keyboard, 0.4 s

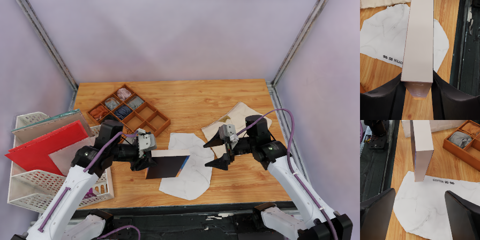R 110 727 298, -97 23 -6, -5 4 100, 70. L -79 732 283, 86 48 15, 19 -5 -98, 27. Camera 979, 1 85 52, 100 -2 0

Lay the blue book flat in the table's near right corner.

R> d1 f1 x1 L> f1 w1 l1 x27
